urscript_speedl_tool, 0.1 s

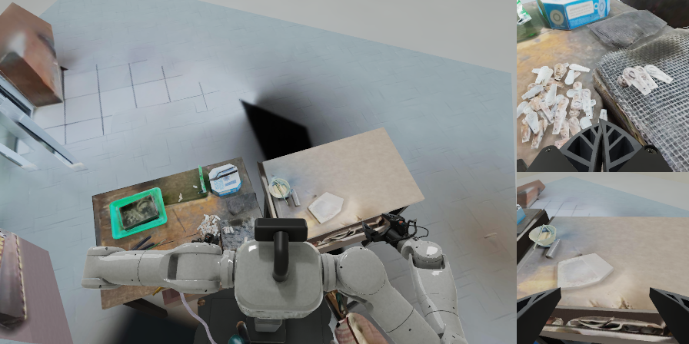R 453 1151 439, -33 57 75, 92 3 39, 89. L -174 1330 434, 22 68 70, 95 0 -30, 2. Camera 1347, 0 87 50, 100 0 0

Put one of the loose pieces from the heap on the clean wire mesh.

speedl(in_tool([0.000, 0.000, 0.000, 0.00, 0.00, 0.00]), a=5) # right
rq_move(2) # right
speedl(in_tool([-0.002, 0.002, 0.017, 0.00, 0.00, 0.00]), a=5) # left
rq_move(251) # left
